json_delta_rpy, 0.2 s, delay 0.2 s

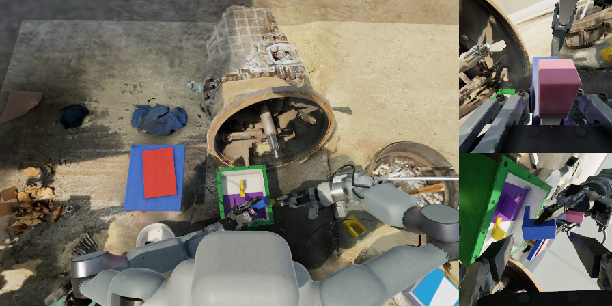R 349 -142 269, -7 91 -41, -53 32 79, 70. L 351 -93 250, 58 -79 -19, -79 -50 -34, 26. Camera 7 17 1583, 38 1 -93, 2 -100 -1

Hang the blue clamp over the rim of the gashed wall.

{"right": {"grip": 0.70}, "left": {"position": {"x": -0.2, "y": -0.1, "z": 0.5}, "grip": 0.00}}
